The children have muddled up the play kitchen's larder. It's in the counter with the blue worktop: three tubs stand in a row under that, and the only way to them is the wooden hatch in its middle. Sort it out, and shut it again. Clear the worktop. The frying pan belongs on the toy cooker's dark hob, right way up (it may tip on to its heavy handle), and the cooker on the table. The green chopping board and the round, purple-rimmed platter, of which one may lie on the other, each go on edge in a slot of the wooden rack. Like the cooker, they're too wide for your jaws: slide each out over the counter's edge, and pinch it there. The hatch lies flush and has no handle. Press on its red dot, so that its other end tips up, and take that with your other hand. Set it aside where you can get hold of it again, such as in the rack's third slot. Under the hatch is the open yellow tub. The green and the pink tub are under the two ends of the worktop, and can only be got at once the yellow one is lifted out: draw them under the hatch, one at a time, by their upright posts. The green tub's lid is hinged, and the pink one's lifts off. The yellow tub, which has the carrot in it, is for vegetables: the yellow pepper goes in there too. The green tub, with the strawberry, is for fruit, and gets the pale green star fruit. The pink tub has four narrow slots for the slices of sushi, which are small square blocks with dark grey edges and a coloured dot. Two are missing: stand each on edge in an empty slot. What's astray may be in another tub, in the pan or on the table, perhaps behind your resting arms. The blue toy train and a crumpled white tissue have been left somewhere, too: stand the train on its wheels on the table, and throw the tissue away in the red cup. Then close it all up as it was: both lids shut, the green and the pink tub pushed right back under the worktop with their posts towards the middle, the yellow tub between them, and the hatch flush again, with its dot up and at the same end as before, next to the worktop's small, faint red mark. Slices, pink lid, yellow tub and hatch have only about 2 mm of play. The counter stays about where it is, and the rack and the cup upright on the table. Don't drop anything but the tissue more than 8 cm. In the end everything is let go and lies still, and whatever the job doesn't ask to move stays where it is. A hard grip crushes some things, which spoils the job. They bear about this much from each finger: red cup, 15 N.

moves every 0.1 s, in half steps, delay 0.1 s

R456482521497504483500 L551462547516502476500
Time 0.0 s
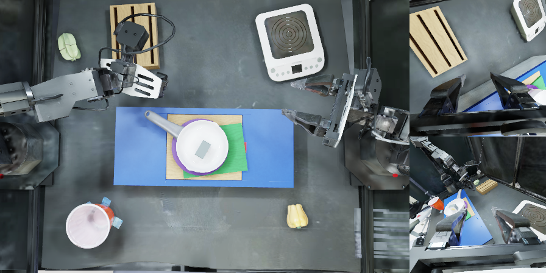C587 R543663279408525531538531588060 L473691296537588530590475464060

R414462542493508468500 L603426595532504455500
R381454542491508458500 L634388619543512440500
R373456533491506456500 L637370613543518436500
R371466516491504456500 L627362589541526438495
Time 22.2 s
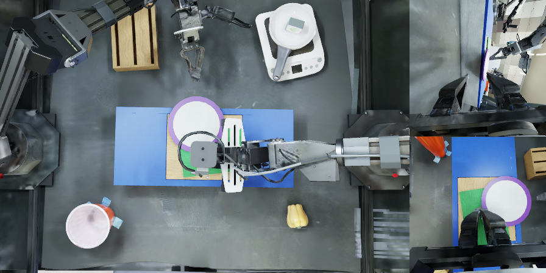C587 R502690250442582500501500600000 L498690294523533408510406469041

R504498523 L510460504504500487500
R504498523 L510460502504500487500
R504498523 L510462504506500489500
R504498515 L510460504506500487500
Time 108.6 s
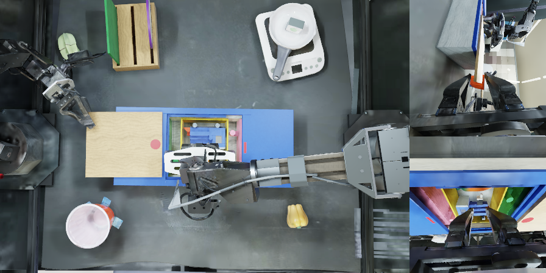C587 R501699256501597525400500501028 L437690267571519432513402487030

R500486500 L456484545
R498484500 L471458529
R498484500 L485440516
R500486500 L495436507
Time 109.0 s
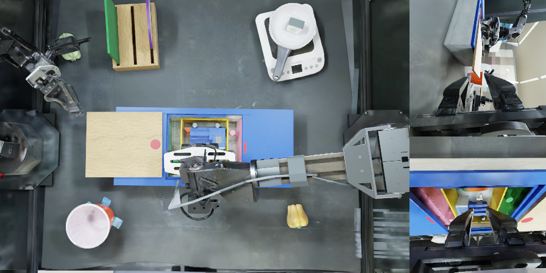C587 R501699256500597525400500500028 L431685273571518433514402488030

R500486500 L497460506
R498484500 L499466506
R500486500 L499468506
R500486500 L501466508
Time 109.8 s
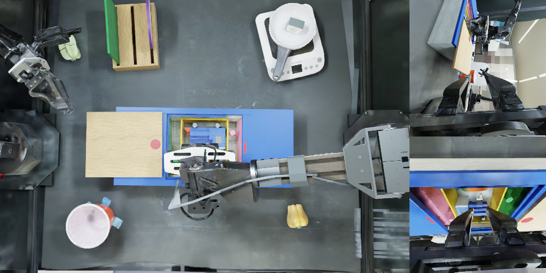C587 R501699256500597525400500500028 L431673273571518432513402487030

R500486500 L501480508
R498484500 L501480508
R500486500 L501486508
R498486498 L503492509
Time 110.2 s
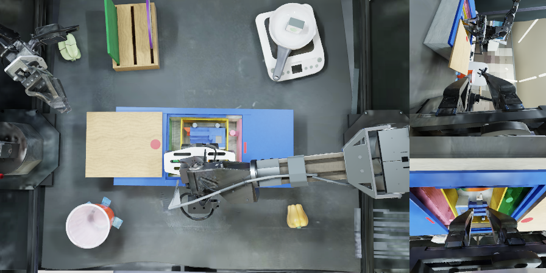C587 R501699256500597525400500500028 L431670273570518431513402487030

R500486500 L503496507
R500486500 L503496507
R500486500 L501496506
R500486500 L501498508
R500486500 L501498506
R500486500 L501498508
R500486500 L501498508
R500486500 L501498506
R500486498 L501498506
R500486500 L501498506
R500486500 L501498506
R500486500 L501498508
R500486500 L501498506
R500486500
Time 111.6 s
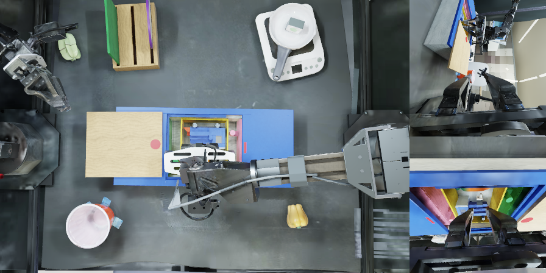C587 R501699256500597525400500500028 L431669274571519432513402487030

R500486500
R500486500
R498486500
R498486500
R498486500
R498486498
R498486500
R498486500
R498486500
R498486500
R500508500
R502530500502500500500
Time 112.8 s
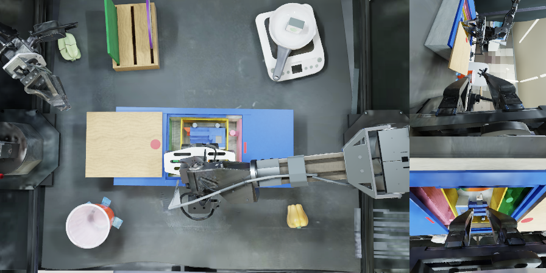C587 R501699256500597525400500500028 L431669274571519432513402486030

R502546500
R504558499
R504536499
R504518499
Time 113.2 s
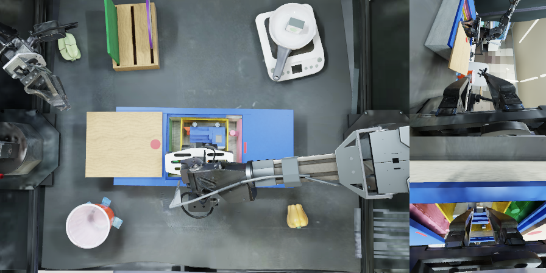C587 R500707256500597526400500499028 L431669274571519432513402486030

R504500501500502500472
R504498503500502500472
R502496502500502502486
R502496500500502500485
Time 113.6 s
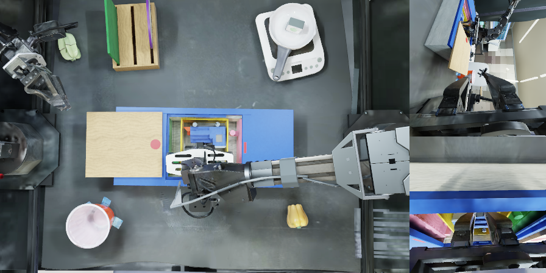C587 R500708255500597526400500499016 L431669274571519432513402486030

R502496500500502500485
R502460500
R500420502
R495386503
R490364500499500506490
R493362507495500507490
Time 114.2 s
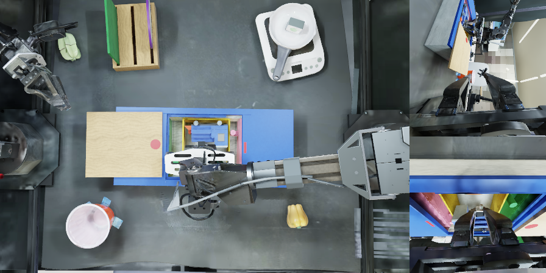C587 R501699256503596527400503500016 L431669274571519432513402486030

R494362513492502509490
R495372538465510514490
R497380562439518522490
R499404585425526526490
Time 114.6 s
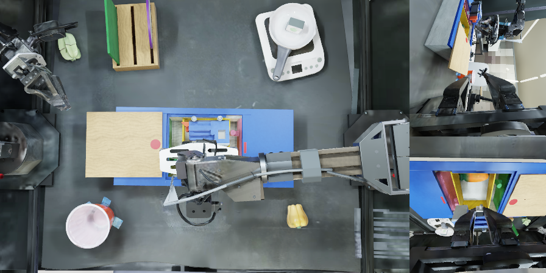C587 R501681257501599514400501500016 L431669274571519432513402486030

R500422591422528527490
R500448581420526527490
R500462573420524527490
R502482571418524526490
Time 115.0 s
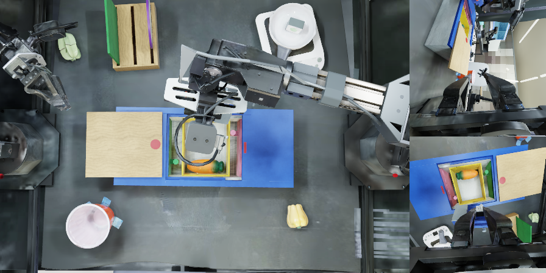C587 R501672273486594469402491518016 L431669274571519432513402486030

R504502572417522524490
R503522574417522522490
R503532576415522522490
R502554573415524522490
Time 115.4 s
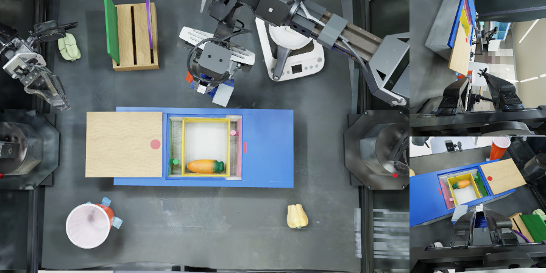C587 R501675286468567432407491534016 L431669274571519432513402486030

R503572576415524522490
R504580562434518517490
R502576549451514516490
R497562530474508512490
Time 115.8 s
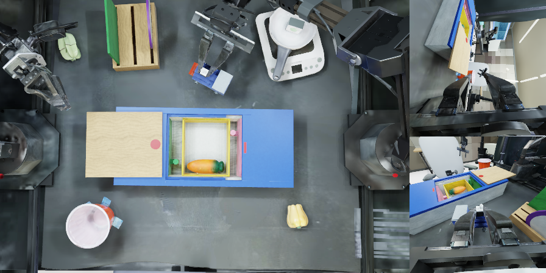C587 R502691297454528416412501548016 L431669274571519432513402486030

R496556513488504508490
R496524510497502506490
R499506506
R502506502
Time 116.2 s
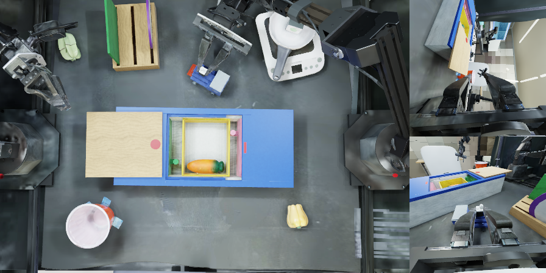C587 R501699299451519415413500550016 L431669274571519432513402486030

R504506503
R504506503
R504506503
R504506503
R504504503
R504506503
R504506503500500498514
R504506501500500500511
R504504503500500500508
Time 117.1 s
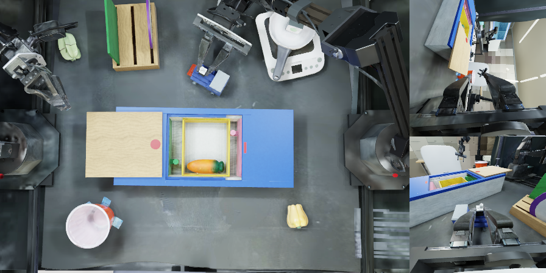C587 R501699299451519415413501550022 L431669274571519432513402486030

R504500503
R504500503
R504502503
R511468518
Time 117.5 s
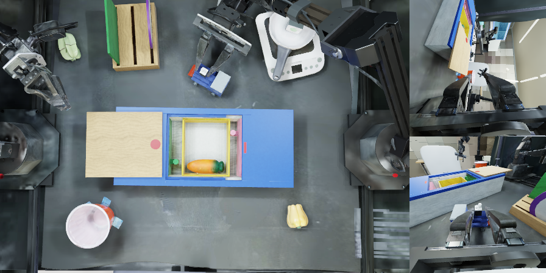C587 R501699299451519415413501550026 L431669274571519432513402486030

R521434534
R526412527513498498500
R528394515527496499500
R526406466550486494500
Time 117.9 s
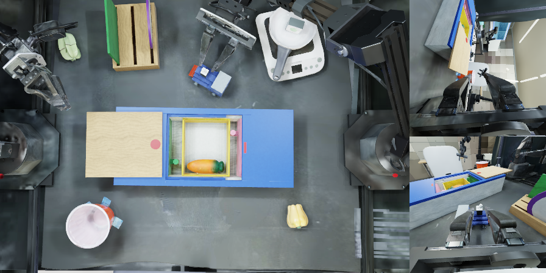C587 R504694302453523415413502548026 L431669274571519432513402486030

R525430425565480487500
R522450396574474484500
R520464384576472483500
R524476386578474481494
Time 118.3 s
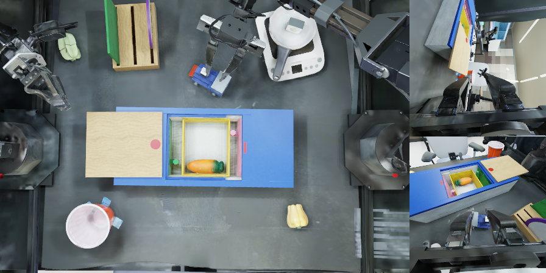C587 R508685291467558426407494537026 L431669274571519432513402486030

R526484395578476483494
R526488399578474483495
R527494401576474483500
R525508401576474483500
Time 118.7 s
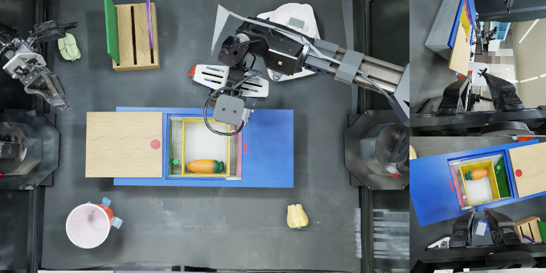C587 R512684272486590458402494519020 L431669274571519432513402486030

R525514405578474483500
R518536432557480489500
R514554454536486494500
R508538489516496499500
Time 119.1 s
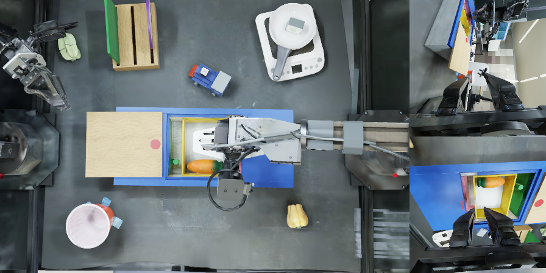C587 R516689256499600495400499503019 L431669274571519432513402486030

R506520503506500499500
R504506503
R504502501
R504502501
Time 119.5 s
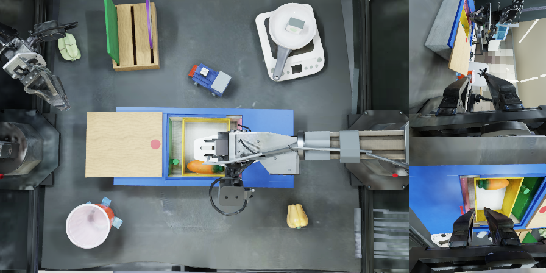C587 R516693255499600500400499501019 L431669274571519432513402486030

hold
hold
R504502501
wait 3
R506512499
R514526500
R510534500
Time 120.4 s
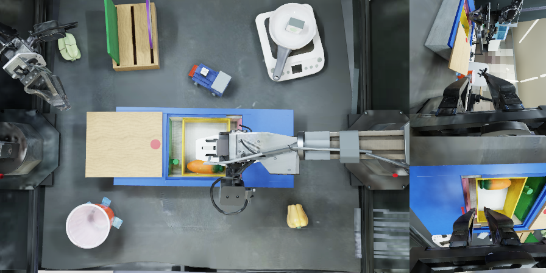C587 R517695255500600500400500502019 L431669274571519432513402486030

R506534499
R504534501
R502538500
R502528500
